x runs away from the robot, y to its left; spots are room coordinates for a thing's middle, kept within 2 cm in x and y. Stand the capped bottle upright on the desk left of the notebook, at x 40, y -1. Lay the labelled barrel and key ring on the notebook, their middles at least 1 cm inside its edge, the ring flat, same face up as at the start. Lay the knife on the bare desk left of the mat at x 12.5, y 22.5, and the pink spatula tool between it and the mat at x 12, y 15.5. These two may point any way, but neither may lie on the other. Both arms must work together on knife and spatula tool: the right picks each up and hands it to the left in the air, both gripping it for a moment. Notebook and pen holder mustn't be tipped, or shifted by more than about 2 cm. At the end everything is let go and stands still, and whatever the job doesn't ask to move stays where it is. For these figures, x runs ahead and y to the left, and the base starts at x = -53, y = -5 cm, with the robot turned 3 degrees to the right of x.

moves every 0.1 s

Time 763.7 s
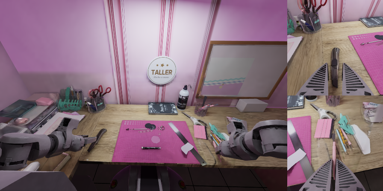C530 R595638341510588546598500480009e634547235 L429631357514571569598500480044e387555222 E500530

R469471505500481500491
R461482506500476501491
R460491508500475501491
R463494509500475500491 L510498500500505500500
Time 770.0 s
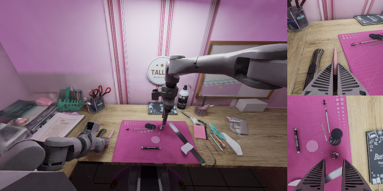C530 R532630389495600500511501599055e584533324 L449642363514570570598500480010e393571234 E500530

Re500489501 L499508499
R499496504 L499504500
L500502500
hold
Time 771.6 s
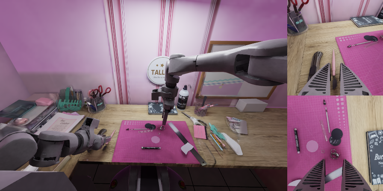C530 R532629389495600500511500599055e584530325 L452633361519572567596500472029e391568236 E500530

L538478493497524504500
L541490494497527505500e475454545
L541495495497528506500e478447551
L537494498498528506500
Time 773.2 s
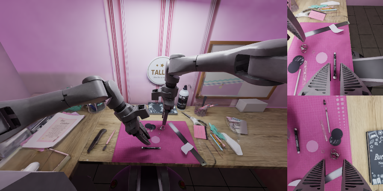C530 R532629389495600500511500599055e584530325 L508630351550587500501500400029e400542303 E500530

L501498501
hold
hold
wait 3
R499511500500500500496 L503510500
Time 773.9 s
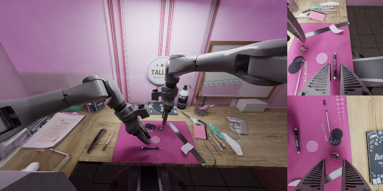C530 R532629389495600500511500599055e584530325 L508629351550586500500500400029e400542303 E500530

R499522500 L506520500
R499530497 L508526499
R499532497 L509528499
R499526498 L508523499
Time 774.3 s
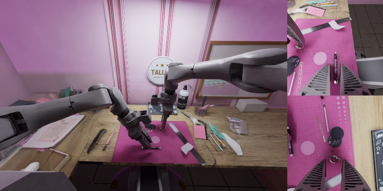C530 R531638389494600500512500599051e582536324 L510638352550587500500500400029e403546304 E500530

R500520498 L506516499
R500513499 L504510500
R501509500 L502507499
R501504500 L501504499
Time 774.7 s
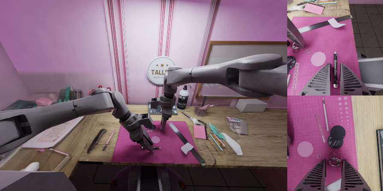C530 R531644389494600500512501599051e581539324 L512643352550587500500500400029e404549305 E500530

R501502500 L501502500
hold
R501501500
R501501500
hold
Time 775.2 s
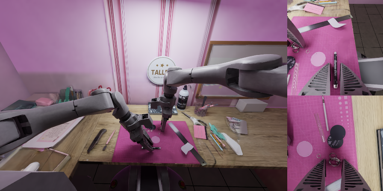C530 R531644389494600500511500599051e581539324 L512643352550586500500500400029e405549305 E500530

hold
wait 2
R500500500500501500495 L500500500500499500495
R500500500500500500495 L500500500500499500495
R500499500501500500495 L500499499500500500495
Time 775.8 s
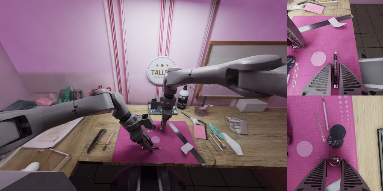C530 R531645389495600500511500599046e581539324 L512644352550587501501500400024e405549305 E500530

R500499501501500500495 L500499499500500500495
R501499501500501500495 L500499499500500500495
R501499501500501500495 L500499499500500500495
R499500499500500500495 L500500500500500500495
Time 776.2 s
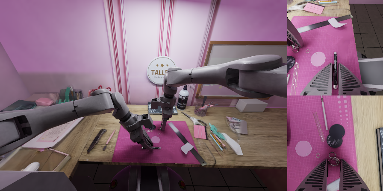C530 R532645389495600501512500599038e581539324 L512644352550587500500500400016e405549305 E500530

R499500498500500500495 L500500500500500500495
R499500499500500500495 L500500500500500500495
R500500500500500500495 L500500500500500500495
R500500500500500500495 L500500500500500500495
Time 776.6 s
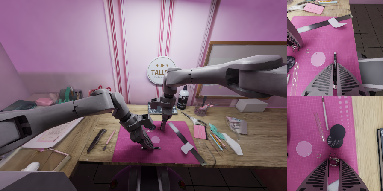C530 R531645389495600501512500599033e581539324 L512644352550587500501500400008e405549305 E500530

R500500500500500500495 L500500500500500500495
R500500500500500500495 L500500500500500500495
R500500500500500500508 L500500500500500500495
L500500500500500500508
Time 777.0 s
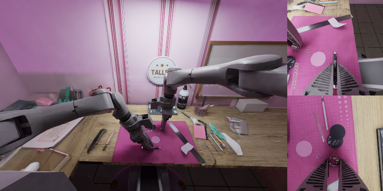C530 R532645389495600501512500599033e581539324 L512644352550587500501500400007e404549305 E500530

R499488500 L500488500
R499476500 L500476500
R501472500 L500473500
R502475501 L499476500
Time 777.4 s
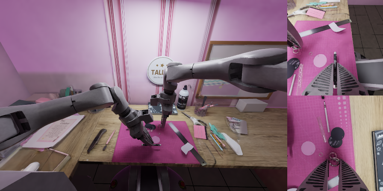C530 R531638389495600501511500599033e582536324 L512637352550586500501500400007e404547305 E500530

R502485500 L499486500
R501493500 L500495500
R501497499
R501498499
R501498499
R501498499
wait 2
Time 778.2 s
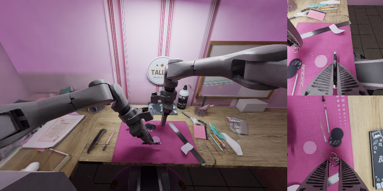C530 R531635389495600501512500599033e582534325 L512634352550587501501500400007e403545306 E500530

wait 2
B507500500
B512500500
B517500500
B520500500
B522500500
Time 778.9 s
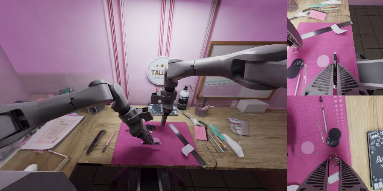C530 R526630389495600501512500599033e577529324 L507629351550587501501500400007e398540305 E500530

B523500500
B523500500
B523500500
B523500500
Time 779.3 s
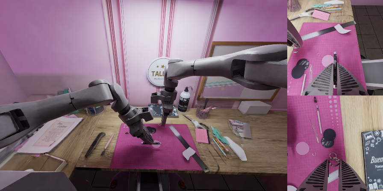C531 R528635388495600501513500599033e579534323 L509635351550587500500500400007e400546305 E500530

B523500500
B523500500
B523500500
B523500500
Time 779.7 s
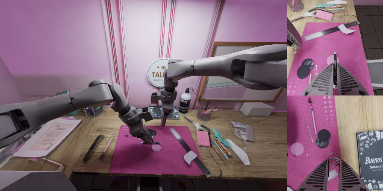C530 R535634394495600501513500599033e586533329 L516633357550587500500500400007e407544312 E500530

B523500500
B522500500
B517500500
B512500500
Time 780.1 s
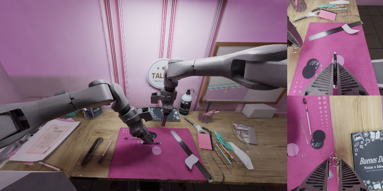C530 R529632390495600501512500599033e580531325 L509631352550587500500500400007e400543307 E500530

B508500500
hold
hold
hold
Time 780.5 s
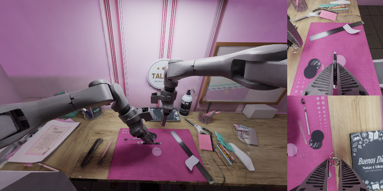C530 R529632390495600501512500599033e580531325 L509631352550587500500500400007e401543307 E500530

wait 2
R504500506500505501500 L502499514500496500500
R508499511501510502500 L505499528500492500500
R514501518502516503500 L508499547501486500500
R519502521502520504500 L511499557501483500500
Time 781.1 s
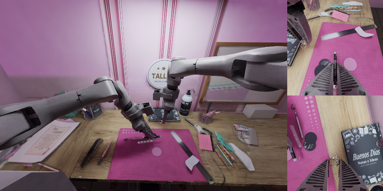C530 R532631395491600504528499596033e580533325 L511631366549587507514500401007e406544311 E500530

R523503523502523504500 L513499562500483500500
R524503524503523504500 L514498563500483500500
R524504523502523504500 L515497565501482499500
R524504522502523504500 L515497564501482499500
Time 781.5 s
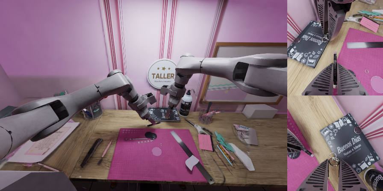C530 R540630406487598512558498582033e579537324 L516631391546586520538500408007e421546318 E500530

R522505522502523504500 L514499562500482500500
R521506521502522504500 L514499562500482501500
R519510517501519503500 L513502553501485500500
R515514514501516503500 L513505544501488500500
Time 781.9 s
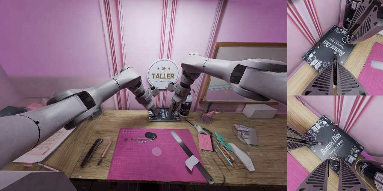C530 R549631415486597519579499562033e575540324 L520633413540587529559500419007e438543325 E500530

R507518507500509502500 L507511525501494500500
R503522500499503500500 L505512511
R499517499 L500511505
R500511499e501501499 L499509502
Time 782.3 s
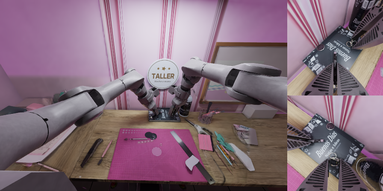C530 R549637415485597519582501557033e572542324 L522636418540586531561500421007e445541326 E500530

R501506500e503499500 L498505501
R501498505 L498503502
R500499503 L497502502
L498501502
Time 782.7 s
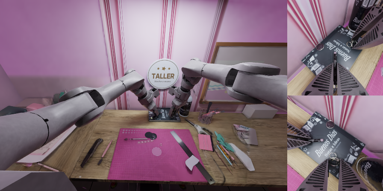C530 R550638416486597519582501557033e572542324 L522637418540586531561500421007e445541326 E500530

L498500502
L497501502
L498501501
hold
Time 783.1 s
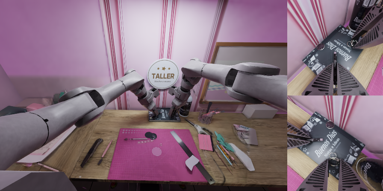C530 R550638416486597520582500557033e572542324 L522637418540586531561500421007e445541326 E500530

hold
hold
R500500500500500500540 L500499500500500500519
R500499500500500500540 L500499500500500500519
R501483499500500500540 L499485500500500500512
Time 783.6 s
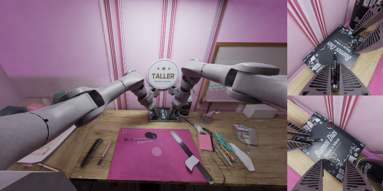C530 R549637416486597519582500558073e574542324 L522637418539586531561501421024e444542325 E500530

R502468498500500500528 L499472500
R510454486507504503518 L482465490501500499500
R515448474514507505506 L464465480501501497500
R534458455519510504500e606534436 L444480473501501497500
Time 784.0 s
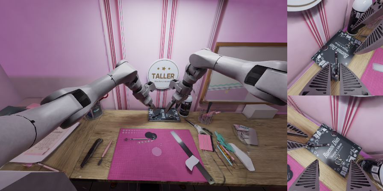C530 R546623413480594528584501555095e588542318 L514623414542584533560501420025e430543322 E500530

R542460446524513505500e612537410 L439488470501501497500
R548461436528515505500e615529385 L438493467501501498500
R553462428530517505500e611509363 L438494467501502498500
R553469425529518505500e598480353 L439494467501502498500
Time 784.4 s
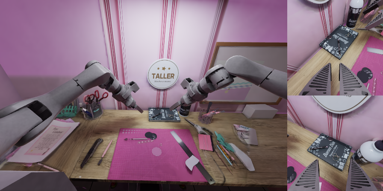C530 R554610404477579557590496543095e615550294 L491618403547581534558501419025e405545309 E500530

R546477424528517505500e572471351 L439492468501502497500
R538490441526515506500e541479370 L440493467501502497500e451482449
R528501453527514507500e514517378 L440494468501502498500e456476447
R525508473531514508500e499538389 L444493472502501498500
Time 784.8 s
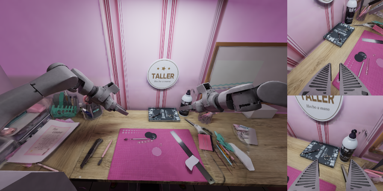C530 R566605397483563576596494527095e627553265 L468612392552578536556501417025e387539290 E500530

R526512491536515509500e483557398 L451495474
R529516504536516511500e470569413 L464500477500501499500
R530521510532515512500e457573433 L474500482
R526521511523512510500e458559460 L487501489
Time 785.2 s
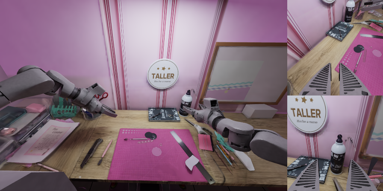C530 R575608402492529595599496510095e619571245 L455611386553577537555502417025e380533278 E500530

R514519511513508507500e465540485 L496502494e499506495
R506504509506503503500 L501499497e501508498
R502496506503501501500 L503504495
R500497502 L501502497
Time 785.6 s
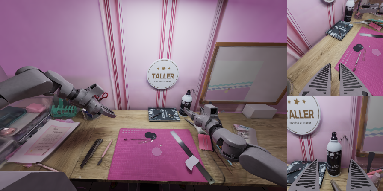C530 R577612405496521598600500504095e612579242 L454611385553577536555501416025e380534277 E500530

hold
hold
hold
hold
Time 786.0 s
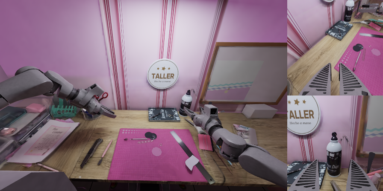C530 R577612405496520598600500504095e611580243 L454611385553577536555501416025e380534277 E500530

hold
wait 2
R499503516
R498506533
R498506550
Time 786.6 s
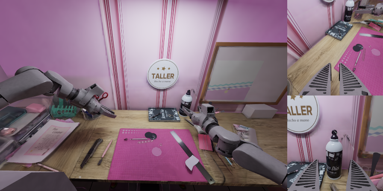C530 R577615413496521598600499505095e608583249 L454611385553577536555501416025e380534277 E500530

R497505558
R498502550
R498499538
R498499520
